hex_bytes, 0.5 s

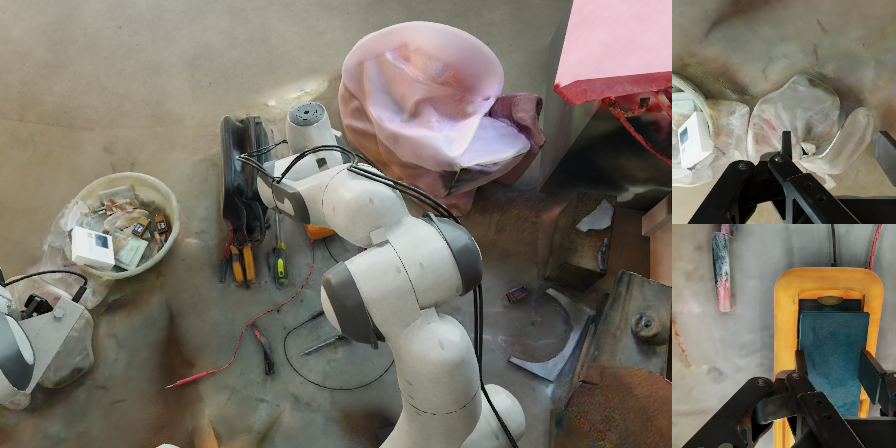R -45 1248 595, 3 100 -7, -94 0 -33, 42. L -504 973 199, -9 99 4, -42 0 -91, 63. Camera 1315, 0 92 40, 100 0 0

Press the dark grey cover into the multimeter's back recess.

801800848800800800A248008008008008008004A9
